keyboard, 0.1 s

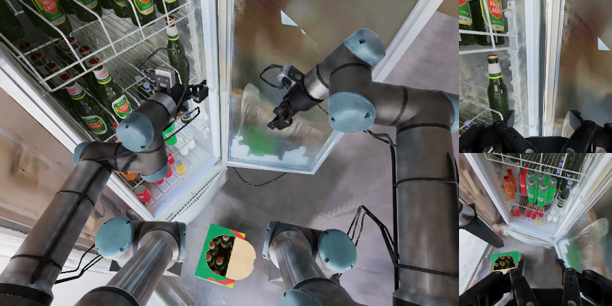R 144 565 453, -39 91 16, 38 0 92, 52. L -109 525 572, 29 32 90, 95 -1 -31, 87. Camera 1695, 1 86 51, 100 -2 0

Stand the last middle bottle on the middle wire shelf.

-
